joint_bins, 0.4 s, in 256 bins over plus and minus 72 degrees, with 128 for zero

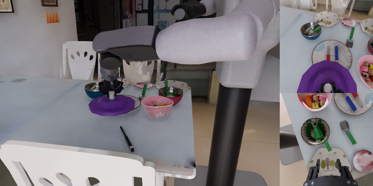R joints 111 84 -124 -136 55 52 29, 274 -174 167, 13 35 -93, 94 -35 0, 44. L joints -57 61 70 -86 -38 22 -53, 476 191 132, 20 -63 -75, -95 -31 1, 20. Camera 218 936 431, 18 -92 -36, -98 -19 0

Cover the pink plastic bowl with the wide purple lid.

128 128 128 128 128 128 128 163 134 137 126 97 131 132 128 1
